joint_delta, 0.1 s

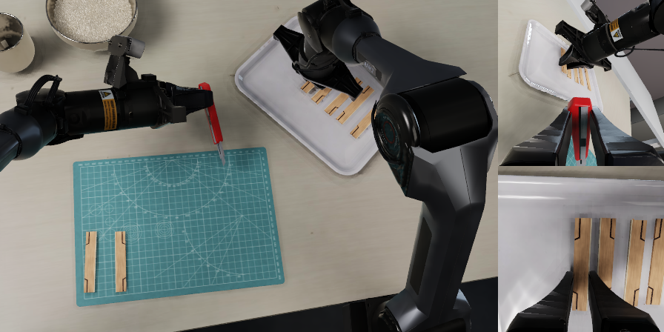R joints 16 123 -78 -15 47 70, 415 -272 24, 12 -21 -97, -79 -62 3, 14. L joints -31 119 -68 72 -58 -94, 359 -68 109, 14 -95 -29, -57 -31 76, 16. Camera -2 -1 850, 31 -15 -94, -16 -98 10

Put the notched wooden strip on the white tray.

R500508508495483504486 L500500500500500500484
